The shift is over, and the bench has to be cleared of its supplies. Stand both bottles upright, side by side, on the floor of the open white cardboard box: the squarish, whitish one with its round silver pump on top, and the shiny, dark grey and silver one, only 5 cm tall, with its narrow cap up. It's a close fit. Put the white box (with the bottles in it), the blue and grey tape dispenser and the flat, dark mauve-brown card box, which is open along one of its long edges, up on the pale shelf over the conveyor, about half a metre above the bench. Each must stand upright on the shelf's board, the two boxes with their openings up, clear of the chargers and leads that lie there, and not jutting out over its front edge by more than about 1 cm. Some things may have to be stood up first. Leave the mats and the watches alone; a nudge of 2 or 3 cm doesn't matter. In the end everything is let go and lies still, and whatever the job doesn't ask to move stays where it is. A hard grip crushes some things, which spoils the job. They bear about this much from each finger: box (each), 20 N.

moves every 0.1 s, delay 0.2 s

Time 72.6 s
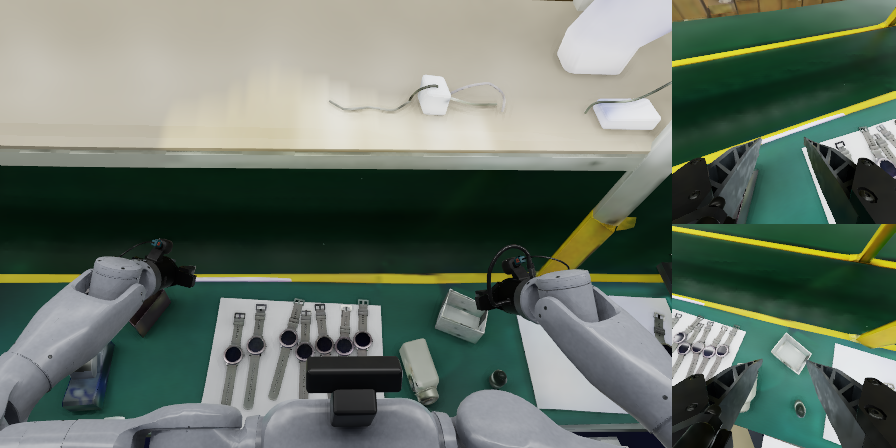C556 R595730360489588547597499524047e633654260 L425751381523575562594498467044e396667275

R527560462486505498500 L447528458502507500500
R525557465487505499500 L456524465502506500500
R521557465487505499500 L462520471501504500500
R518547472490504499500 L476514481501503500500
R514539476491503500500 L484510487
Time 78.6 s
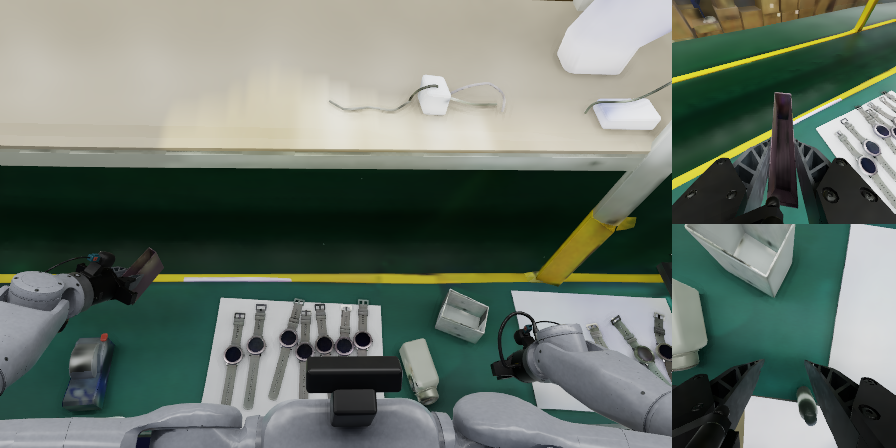C556 R614771335498599517599500513046e634655269 L407739375533571562589499454022e399650272

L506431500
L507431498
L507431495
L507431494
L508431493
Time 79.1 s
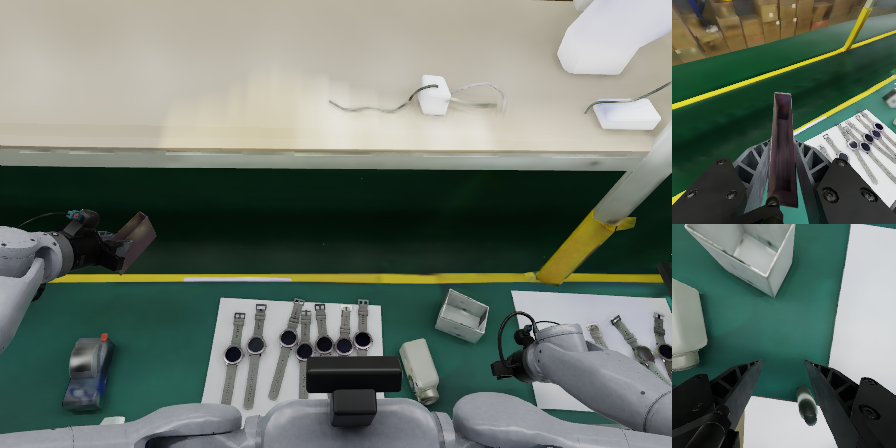C556 R614771335498599517599500513046e634655269 L412702375533571562589499454022e408633263

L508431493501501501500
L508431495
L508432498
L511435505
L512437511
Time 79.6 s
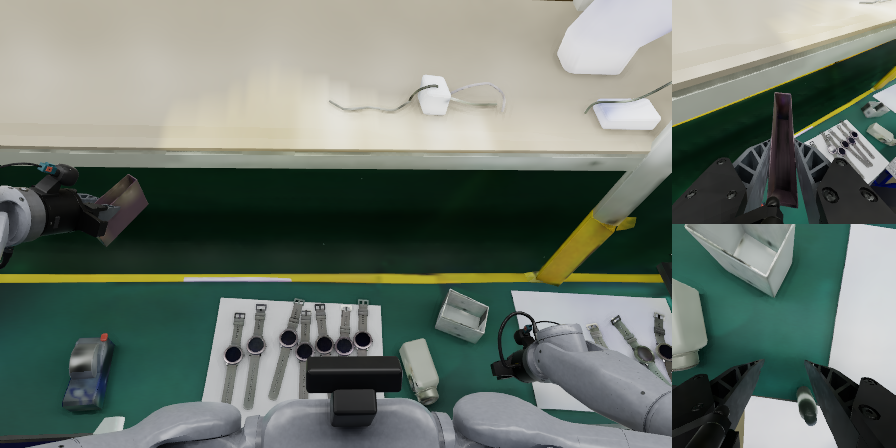C556 R614771335498599517599500513046e634655269 L417671371534571561588498453022e415624259

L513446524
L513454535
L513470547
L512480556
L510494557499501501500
